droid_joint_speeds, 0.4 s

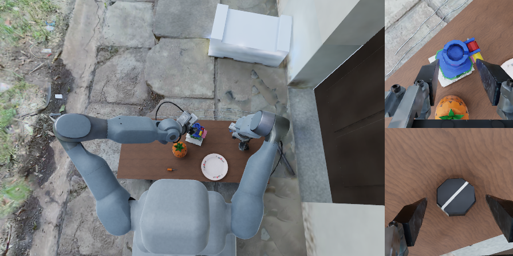R joints 42 72 -146 86 97 -28 -16, 395 -371 184, -15 -25 -96, 86 -52 0, 69. L joints -56 -61 97 -119 -135 21 -33, 440 -30 438, 37 -34 -86, -68 -73 0, 42. Camera 70 -38 1529, 31 1 -95, 3 -100 0

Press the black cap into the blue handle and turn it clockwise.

[-0.05, 0.00, 0.00, -0.03, 0.00, 0.02, 0.01, 0.31, 0.00, 0.00, 0.00, 0.00, 0.00, 0.00, 0.00, 0.58]
